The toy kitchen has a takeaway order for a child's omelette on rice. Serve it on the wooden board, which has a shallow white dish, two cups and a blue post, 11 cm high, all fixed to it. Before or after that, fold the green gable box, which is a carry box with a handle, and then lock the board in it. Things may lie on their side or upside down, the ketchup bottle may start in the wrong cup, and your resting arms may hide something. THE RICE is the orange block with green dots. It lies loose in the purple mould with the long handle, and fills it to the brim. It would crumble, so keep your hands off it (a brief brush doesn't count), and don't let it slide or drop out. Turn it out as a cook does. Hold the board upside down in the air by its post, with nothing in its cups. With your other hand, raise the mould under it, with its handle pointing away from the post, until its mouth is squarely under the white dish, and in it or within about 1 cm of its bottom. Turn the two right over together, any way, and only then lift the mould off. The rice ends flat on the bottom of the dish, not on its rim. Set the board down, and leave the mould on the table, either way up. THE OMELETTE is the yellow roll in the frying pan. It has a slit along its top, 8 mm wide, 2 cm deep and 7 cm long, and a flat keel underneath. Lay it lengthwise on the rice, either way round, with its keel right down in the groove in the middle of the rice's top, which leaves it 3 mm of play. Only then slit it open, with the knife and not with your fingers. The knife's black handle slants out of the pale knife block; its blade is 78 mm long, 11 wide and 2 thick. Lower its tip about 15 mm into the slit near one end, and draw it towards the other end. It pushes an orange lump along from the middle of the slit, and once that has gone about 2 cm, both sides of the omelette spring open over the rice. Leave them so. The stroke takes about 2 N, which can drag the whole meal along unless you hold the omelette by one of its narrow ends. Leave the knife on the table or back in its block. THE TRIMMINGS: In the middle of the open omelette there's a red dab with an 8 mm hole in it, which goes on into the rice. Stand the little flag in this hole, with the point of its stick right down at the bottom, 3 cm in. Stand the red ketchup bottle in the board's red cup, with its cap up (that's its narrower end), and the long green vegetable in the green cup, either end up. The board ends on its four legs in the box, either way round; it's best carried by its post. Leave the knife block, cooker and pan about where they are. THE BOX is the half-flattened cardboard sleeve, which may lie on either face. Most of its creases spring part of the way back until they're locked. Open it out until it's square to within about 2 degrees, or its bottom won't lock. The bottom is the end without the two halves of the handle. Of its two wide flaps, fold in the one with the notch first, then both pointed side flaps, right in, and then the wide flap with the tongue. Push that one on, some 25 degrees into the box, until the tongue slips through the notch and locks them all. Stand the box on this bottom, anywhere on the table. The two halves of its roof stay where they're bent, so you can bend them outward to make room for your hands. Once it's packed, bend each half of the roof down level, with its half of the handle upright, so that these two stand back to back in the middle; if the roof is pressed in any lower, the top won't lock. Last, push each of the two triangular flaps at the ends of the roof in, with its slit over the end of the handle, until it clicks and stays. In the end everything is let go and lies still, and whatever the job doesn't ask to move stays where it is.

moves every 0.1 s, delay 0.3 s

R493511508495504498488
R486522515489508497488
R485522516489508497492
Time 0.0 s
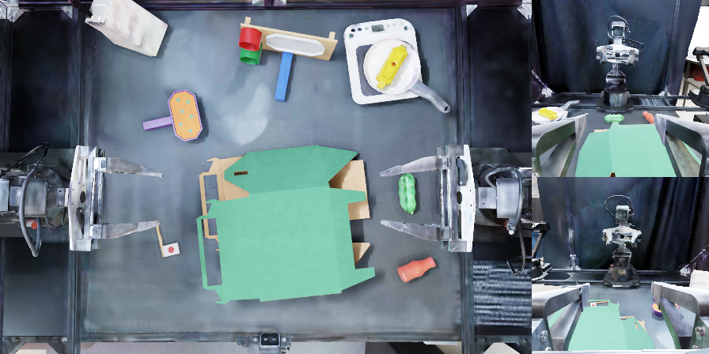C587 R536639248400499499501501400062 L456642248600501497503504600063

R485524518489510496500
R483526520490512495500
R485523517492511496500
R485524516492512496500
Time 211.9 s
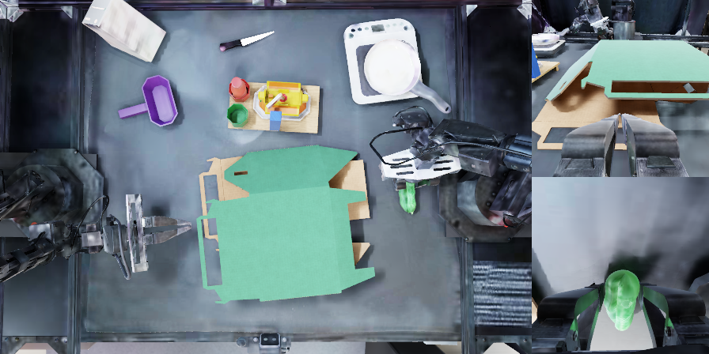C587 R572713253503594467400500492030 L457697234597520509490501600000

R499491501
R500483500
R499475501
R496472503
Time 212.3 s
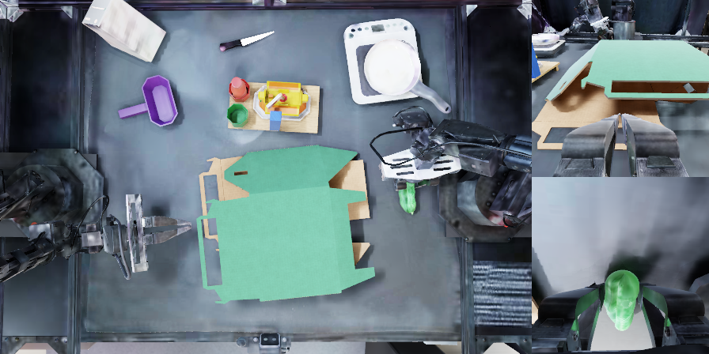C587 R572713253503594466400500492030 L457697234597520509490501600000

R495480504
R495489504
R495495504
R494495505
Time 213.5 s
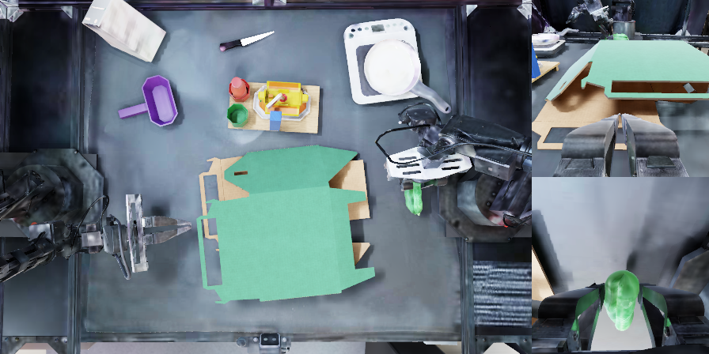C587 R572705253503594466400500491029 L457697234597520509490501600000

R497478506504501501490
R494456512507501501490
R487446524513500501490
R482448531518500501490
R475455537521500501490
R471460540523500501490
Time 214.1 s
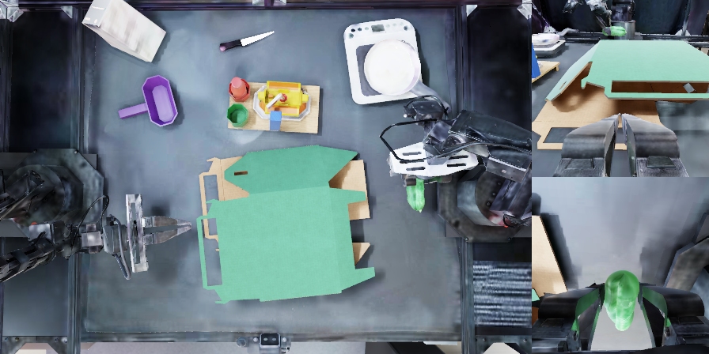C587 R570696256501596472400499494029 L457697234597520509490501600000

R470469538521500501490
R470476533519500501490
R472481529516500501490
R471483527516500501490
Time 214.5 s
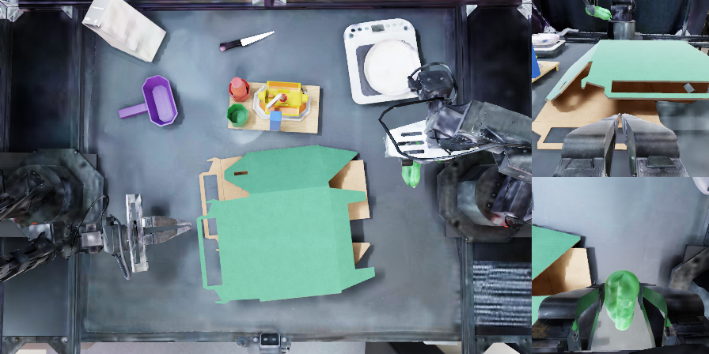C587 R560679271500600499400500496029 L457697234597520509490501600000

R468484527517499501490
R468485526517499501490
R466485525516499501490
R465485525517500501490
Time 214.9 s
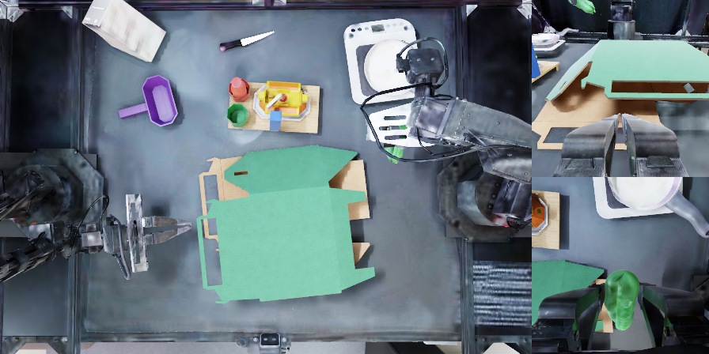C587 R552674279499599516400500497029 L457697234597520509490501600000

R464485524517500501490
R462485521517500501490
R461486520517499501490
R461486518517499501490
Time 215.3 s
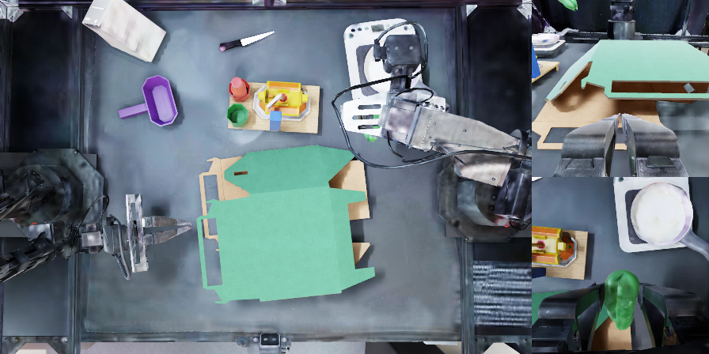C587 R540668289499593537400499498029 L457697234597520509490501600000

R460487516517500501490
R459487514517500501490
R460487513517500501490
R458487510517499502490
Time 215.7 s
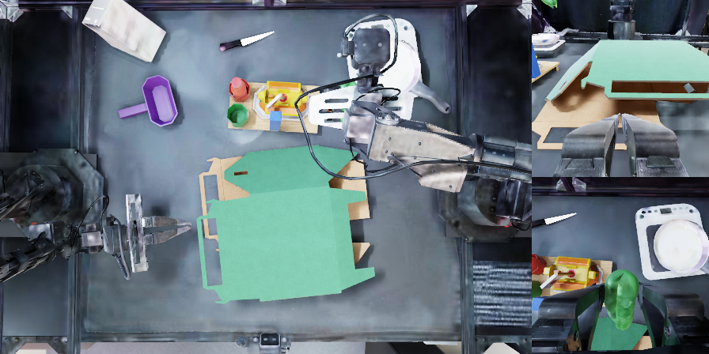C587 R528665295498586552400499499029 L457697234597520509490501600000

R458487508518500502490
R459488506517500501490
R459489503518500501490
R458491501518500501490
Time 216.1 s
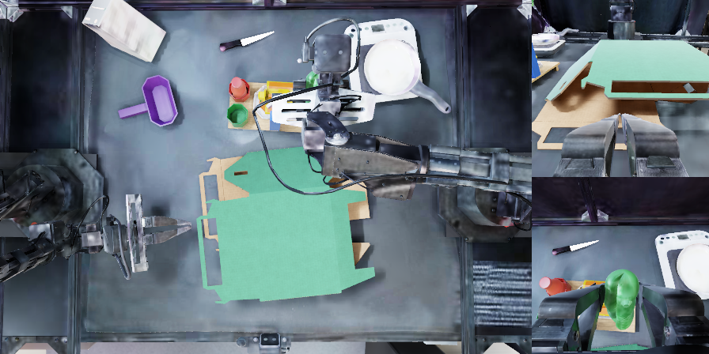C587 R514662299498574567400498500029 L457697234597520509490501600000

R461491499517500502490
R462496495517500502490
R461500493518500502490
R463502491517500502490
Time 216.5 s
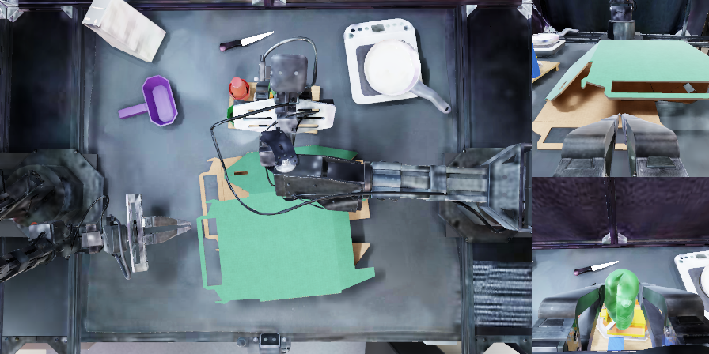C587 R499661300499559581400497501029 L457697234597520509490501600000

R470510490515499502490
R476516491512500502490
R481519492510499502490
R486513494508499502490
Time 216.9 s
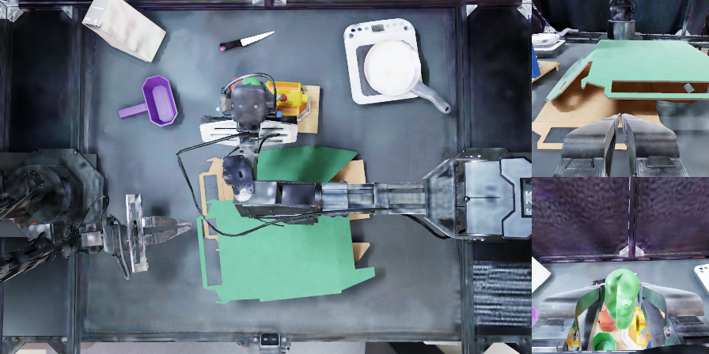C587 R488665298499545589400496501029 L457697234597520509490501600000

R491509496505499502490
R494507497503499502490
R497506498
R497503498
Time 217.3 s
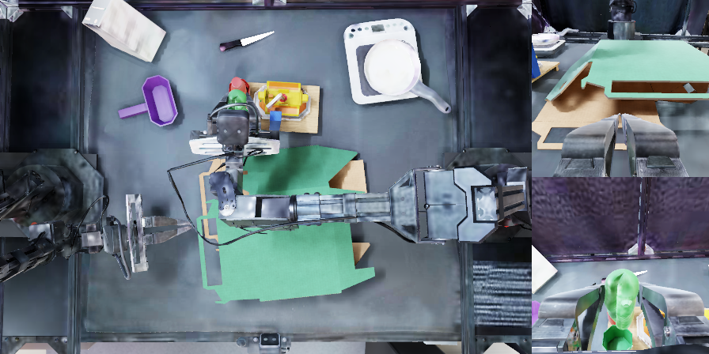C587 R482674296500536593400496501029 L457697234597520509490501600000

R498501498
R498502498
R499501498
R499501498
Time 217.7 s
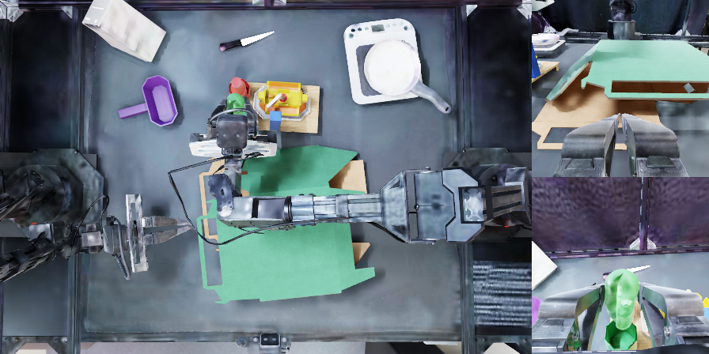C587 R481679296500535594400494502029 L457697234597520509490501600000

R499502498
R500500498
R500497498
R500494498
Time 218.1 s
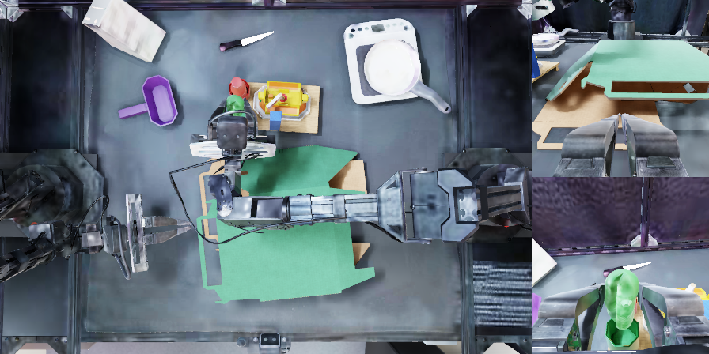C587 R481682296499535594400494502029 L457697234597520509490501600000

R500494498
R500494498
R500494498
R500493499
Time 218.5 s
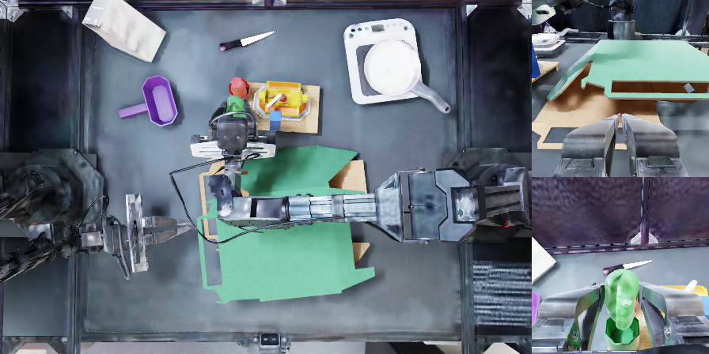C587 R481683296499535594400494501029 L457697234597520509490501600000

R500494499
R500494500
R499494500
R500495500
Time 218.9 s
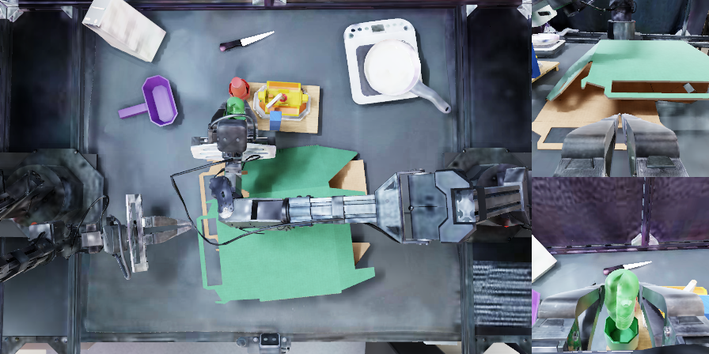C587 R481683295499534594400495500029 L457697234597520509490501600000

R499496500
R500498500
hold
hold
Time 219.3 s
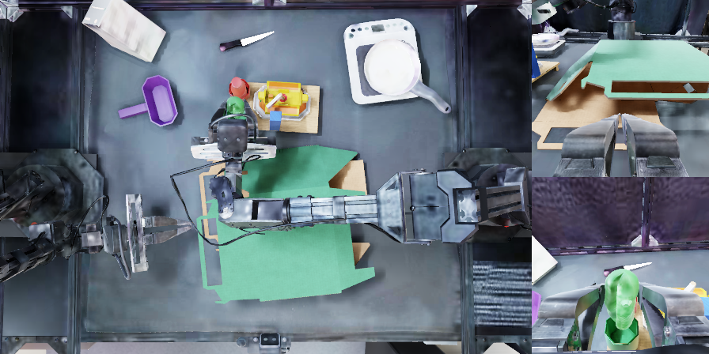C587 R481682295498534594400494500029 L457697234597520509490501600000

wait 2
R500502500
R500503500
R501505501
R501506501
R501509501
R500510501
R500513500
